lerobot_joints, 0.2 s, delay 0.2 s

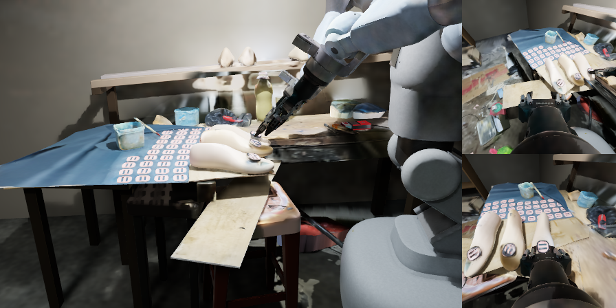R joints 53 49 -117 118 133 16 43, 518 -188 50, 64 3 -77, 4 -100 -1, 43. L joints 107 19 -73 -136 -134 25 -49, 427 193 182, 55 -15 -82, -26 -96 0, 62. Camera 336 1107 463, 20 -91 -36, -98 -21 0
{"right_j1.pos": 52.7, "right_j2.pos": 49.1, "right_j3.pos": -117.1, "right_j4.pos": 118.1, "right_j5.pos": 132.8, "right_j6.pos": 16.0, "right_j7.pos": 43.1, "right_grip.pos": 42, "left_j1.pos": 107.0, "left_j2.pos": 19.3, "left_j3.pos": -73.4, "left_j4.pos": -136.0, "left_j5.pos": -133.7, "left_j6.pos": 24.7, "left_j7.pos": -49.1, "left_grip.pos": 60}

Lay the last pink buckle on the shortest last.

{"right_j1.pos": 51.7, "right_j2.pos": 49.5, "right_j3.pos": -117.1, "right_j4.pos": 117.4, "right_j5.pos": 132.5, "right_j6.pos": 16.4, "right_j7.pos": 42.8, "right_grip.pos": 35, "left_j1.pos": 107.0, "left_j2.pos": 19.3, "left_j3.pos": -73.4, "left_j4.pos": -136.0, "left_j5.pos": -133.7, "left_j6.pos": 24.7, "left_j7.pos": -49.1, "left_grip.pos": 61}
